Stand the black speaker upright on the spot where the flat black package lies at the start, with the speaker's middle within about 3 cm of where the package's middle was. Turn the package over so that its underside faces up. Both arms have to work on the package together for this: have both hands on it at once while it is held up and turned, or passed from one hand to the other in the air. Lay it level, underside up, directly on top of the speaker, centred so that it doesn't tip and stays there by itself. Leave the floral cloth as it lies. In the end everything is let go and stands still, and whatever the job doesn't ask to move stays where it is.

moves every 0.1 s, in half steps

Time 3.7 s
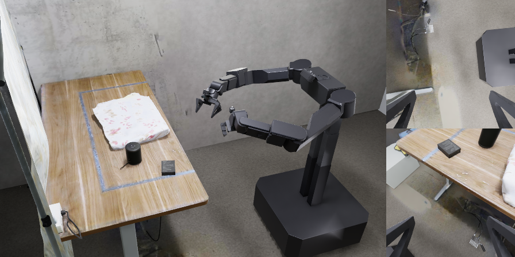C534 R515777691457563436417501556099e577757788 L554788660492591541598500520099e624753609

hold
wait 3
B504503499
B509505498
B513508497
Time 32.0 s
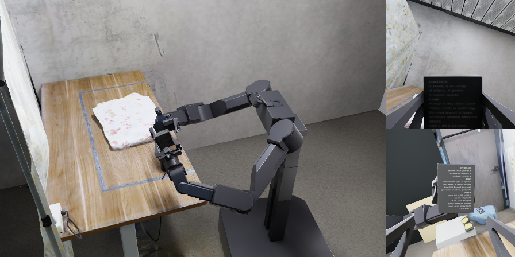C534 R470749601515484402406530481098e508774705 L467738586463445575592470524069e553783530

R506496456490498497500 L509494523508506501500
R499496476494498497500 L509496523504506501500
R501498478 L509500525504506501500
R499496480e501510478 L509500523504506502500
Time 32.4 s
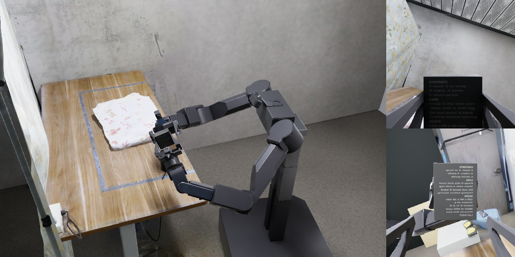C534 R471749596515481403407531479098e507774700 L467738586462444574592469524069e553783530

R505492474e501510474 L509500523504506502500
R507490477 L507500523
R505500480498500500500 L506500517
R500502486 L505500509
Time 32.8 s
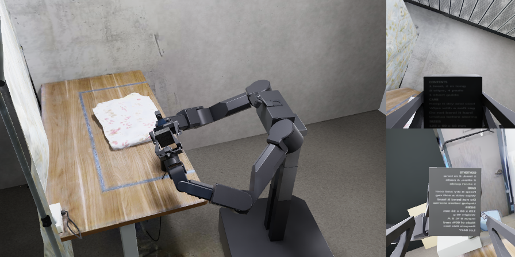C534 R471747592516480403407530478098e507775696 L468737588464443574593470521069e553784532

R502500484 L501500504
R502498482
R502496484
R502498488500500500494
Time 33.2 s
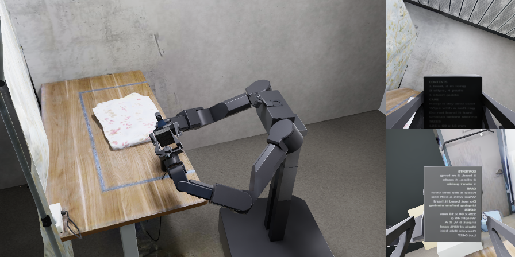C534 R472747590516479403407531478098e507775695 L468737589465443574593470521069e553784532

R501500494500500500494
R501500494500500500488
R501498494500500500488
R502498496500500500488
